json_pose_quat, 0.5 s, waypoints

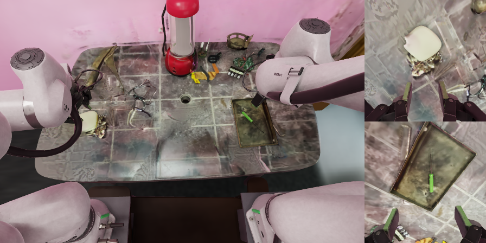R 394 -322 152, 0 0 -100, -60 80 0, 91. L 362 349 151, 11 9 -99, 88 -47 6, 47. Camera -4 -10 849, 42 -1 -91, -3 -100 -1
{"right": {"position": [0.394, -0.322, 0.152], "rotation": [0.003, -0.317, 0.948, 0.001], "gripper": 0.091}, "left": {"position": [0.362, 0.349, 0.151], "rotation": [0.008, -0.854, -0.515, -0.071], "gripper": 0.047}}

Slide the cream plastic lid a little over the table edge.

{"right": {"position": [0.393, -0.323, 0.152], "rotation": [0.000, -0.311, 0.950, 0.000]}, "left": {"position": [0.376, 0.340, 0.097], "rotation": [-0.001, -0.790, -0.613, -0.024], "gripper": 0.042}}
